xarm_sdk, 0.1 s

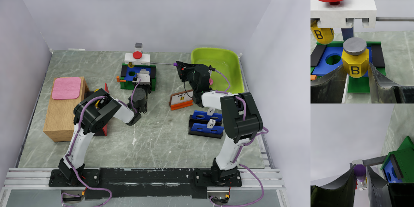R 500 -149 180, 96 20 -21, -22 1 -98, 16. L 461 25 123, 100 -4 7, -4 -100 0, 35. Camera -178 0 946, 51 -3 -86, -1 -100 4
right.set_servo_cartesian([500.5, -148.8, 179.6, -102.3, 3.1, -79.0])
right.set_gripper_position(150)
left.set_servo_cartesian([461.4, 24.8, 122.9, -0.8, -85.9, 178.3])
left.set_gripper_position(331)

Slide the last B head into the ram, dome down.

right.set_servo_cartesian([500.5, -148.6, 179.5, -102.4, 3.1, -79.0])
right.set_gripper_position(86)
left.set_servo_cartesian([469.9, 23.6, 136.5, 8.5, -84.0, 168.6])
left.set_gripper_position(0)
